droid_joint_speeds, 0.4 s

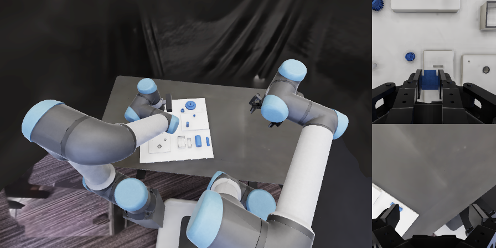R joints -204 -116 116 -90 -89 18, 334 -250 306, 0 2 -100, -68 -73 -1, 85. L joints -200 -86 133 -142 -98 60, 424 195 74, 2 -16 -99, -99 -16 1, 20. Camera -151 37 1080, 48 3 -87, 8 -100 1

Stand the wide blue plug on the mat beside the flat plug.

[0.00, 0.00, 0.00, 0.00, 0.00, 0.00, 0.00, -0.02, -0.02, -0.04, 0.19, 0.24, -0.01, 1.00]
